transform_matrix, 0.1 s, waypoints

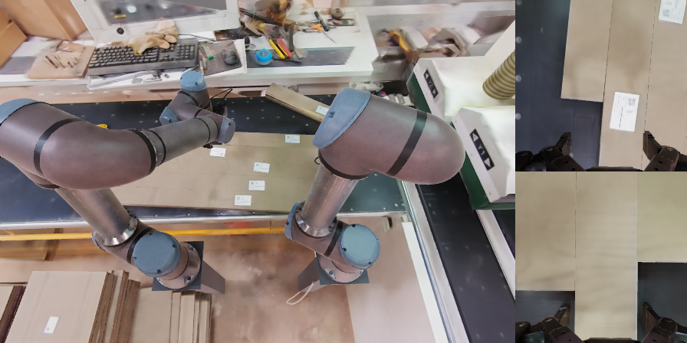R 406 -357 15, 0 0 -100, 100 -9 0, 87. L 482 183 75, 0 0 -100, -100 1 0, 87. Camera -154 -8 975, 47 0 -88, -3 -100 -2
right matrix: 0.089 0.996 -0.003 0.406 0.996 -0.089 0.000 -0.357 0.000 -0.003 -1.000 0.015; gripper: 0.087
left matrix: -0.005 -1.000 -0.002 0.482 -1.000 0.005 0.004 0.183 -0.004 0.002 -1.000 0.075; gripper: 0.087

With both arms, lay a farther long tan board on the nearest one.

right matrix: 0.102 0.995 -0.002 0.413 0.995 -0.102 0.004 -0.357 0.003 -0.003 -1.000 0.009; gripper: 0.077
left matrix: -0.018 -1.000 0.001 0.482 -1.000 0.018 0.003 0.183 -0.003 -0.001 -1.000 0.075; gripper: 0.088
